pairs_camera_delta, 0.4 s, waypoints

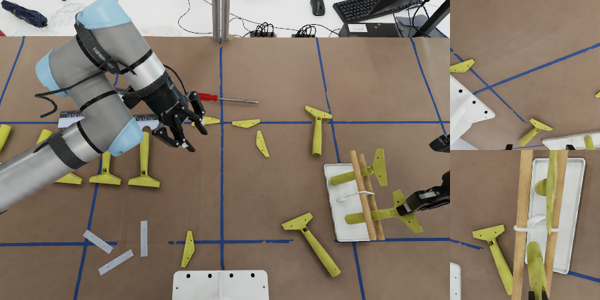R 422 140 576, -35 54 76, 92 5 38, 9. L -67 -24 590, 48 67 57, 52 -74 43, 54. Camera 779, 2 -37 -93

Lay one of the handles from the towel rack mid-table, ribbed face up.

R: position x=+26 y=-34 z=-80 rotation rx=+0.1 ry=+0.0 rz=+0.1 grip=-9 | L: position x=+0 y=+0 z=+0 grip=+1
